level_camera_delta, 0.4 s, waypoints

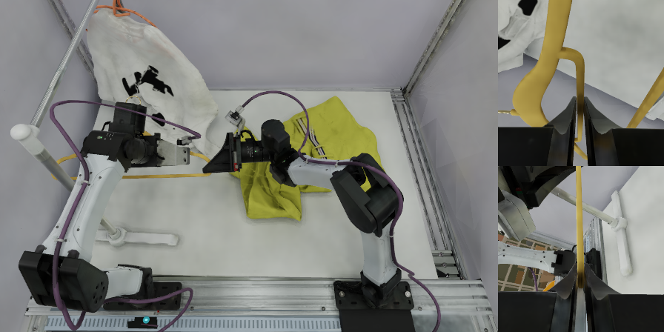R -114 754 443, -100 2 -4, -1 88 47, 5. L -294 732 473, 0 86 50, 3 50 -86, 6. Camera 969, -1 86 51, 100 1 0

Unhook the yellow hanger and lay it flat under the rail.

R498512492453500498495 L494523484453499500494
